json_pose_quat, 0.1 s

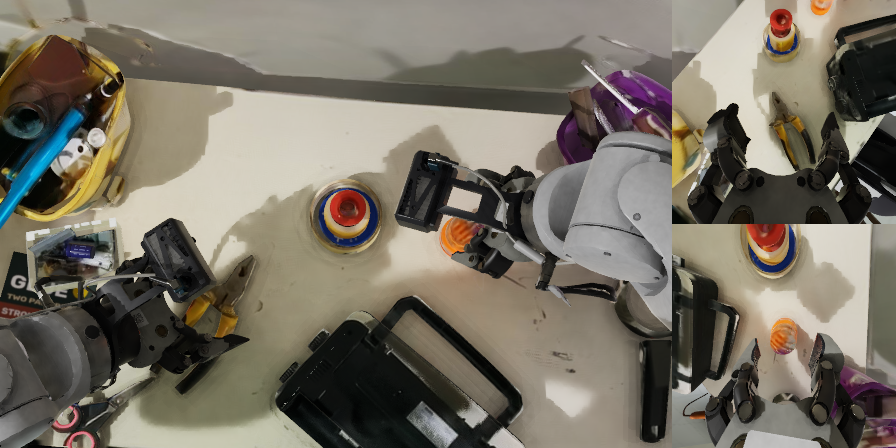R 403 -128 73, 11 36 -93, 96 -28 0, 71. L 318 133 81, 44 -60 -67, -81 -59 0, 102. Camera 224 3 925, 20 1 -98, 5 -100 0
{"right": {"position": [0.403, -0.128, 0.073], "rotation": [0.114, -0.785, -0.590, -0.155], "gripper": 0.071}, "left": {"position": [0.318, 0.133, 0.081], "rotation": [0.186, 0.814, -0.414, 0.362], "gripper": 0.102}}

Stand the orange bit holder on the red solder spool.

{"right": {"position": [0.401, -0.126, 0.051], "rotation": [0.116, -0.784, -0.590, -0.152], "gripper": 0.072}, "left": {"gripper": 0.103}}
